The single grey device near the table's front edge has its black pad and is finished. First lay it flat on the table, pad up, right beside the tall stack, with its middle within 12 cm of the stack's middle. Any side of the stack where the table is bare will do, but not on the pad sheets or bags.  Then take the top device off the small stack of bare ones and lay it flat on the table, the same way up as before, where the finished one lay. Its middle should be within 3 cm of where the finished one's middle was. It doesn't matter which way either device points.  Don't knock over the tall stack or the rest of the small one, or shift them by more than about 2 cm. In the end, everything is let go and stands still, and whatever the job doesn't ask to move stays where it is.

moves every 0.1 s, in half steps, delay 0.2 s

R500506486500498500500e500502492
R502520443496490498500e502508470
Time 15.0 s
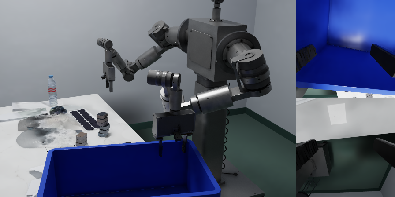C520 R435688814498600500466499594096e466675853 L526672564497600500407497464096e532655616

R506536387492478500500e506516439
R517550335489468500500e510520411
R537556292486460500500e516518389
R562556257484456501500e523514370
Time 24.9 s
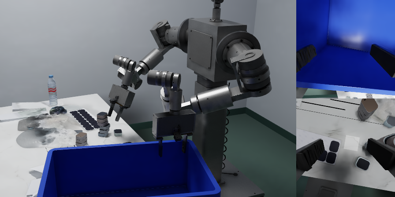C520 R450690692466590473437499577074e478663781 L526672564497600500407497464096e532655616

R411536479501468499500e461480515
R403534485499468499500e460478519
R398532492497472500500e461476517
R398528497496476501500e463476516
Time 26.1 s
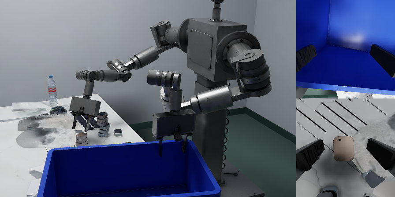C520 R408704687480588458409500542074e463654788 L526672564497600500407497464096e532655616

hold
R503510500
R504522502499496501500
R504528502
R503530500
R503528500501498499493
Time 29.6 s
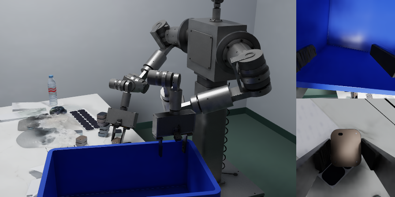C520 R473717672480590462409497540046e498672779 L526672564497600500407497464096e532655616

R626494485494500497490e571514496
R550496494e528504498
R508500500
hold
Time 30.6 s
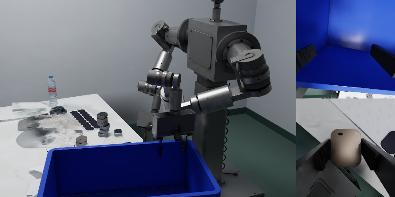C520 R502718668481588457408500540046e515677777 L526672564497600500407497464096e532655616

R500518500e484502507
R500514500e480500505
R497510500
R500508500
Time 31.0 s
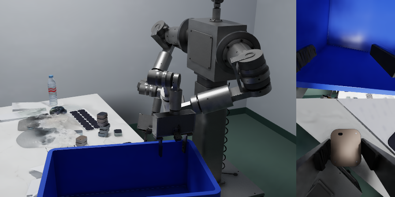C520 R502722668481588457408500540046e514678778 L526672564497600500407497464096e532655616

R500504500500500500519
R500502500500500500519
R500500500500500500507
hold
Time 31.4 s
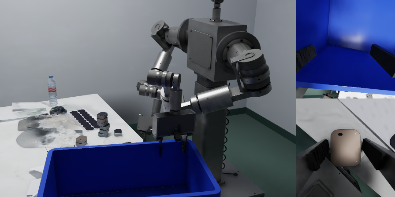C520 R502723668481588457408500540064e513678778 L526672564497600500407497464096e532655616

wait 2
R499482501
R500464503
R503448506499500501510
R505436511499500501510e476488492
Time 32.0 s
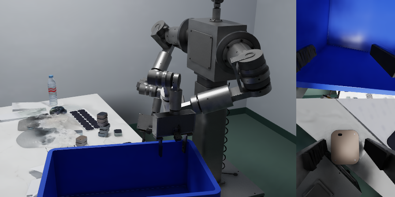C520 R502720669481588457408500540064e512677778 L526672564497600500407497464096e532655616

R508434517500500500514e471488492
R507436519500500500512
R507448516500500500514
R507458513499500501511
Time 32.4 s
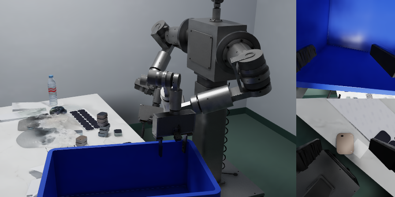C520 R504706672481588457408500540085e509675776 L526672564497600500407497464096e532655616

R503476506
R500494500e490496498
hold
hold
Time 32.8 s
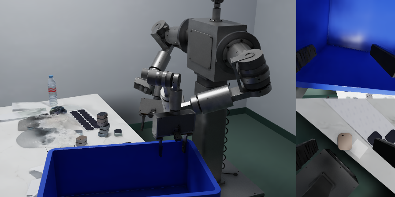C520 R505701674481588457408500540096e508674775 L526672564497600500407497464096e532655616

hold
hold
hold
hold
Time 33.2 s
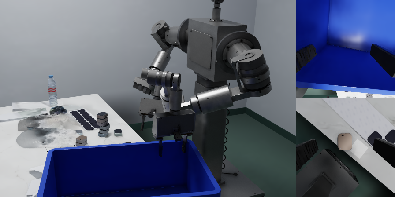C520 R504701674481588457408499540096e507674775 L526672564497600500407497464096e532655616

hold
hold
hold
hold
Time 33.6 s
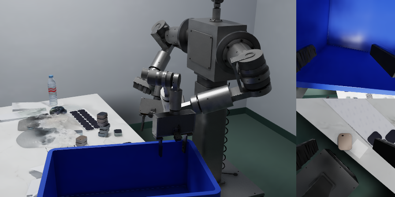C520 R504701674481588457408499540096e507674775 L526672564497600500407497464096e532655616

hold
hold
hold
hold
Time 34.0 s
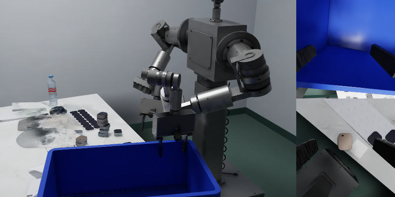C520 R504701674481588457408500540096e507674775 L526672564497600500407497464096e532655616

hold
hold
hold
hold
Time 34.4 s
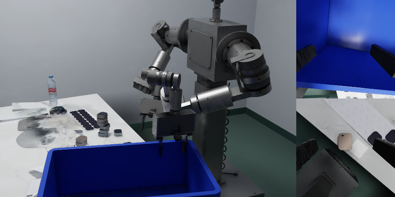C520 R504701674481588457408500540096e507674775 L526672564497600500407497464096e532655616

done
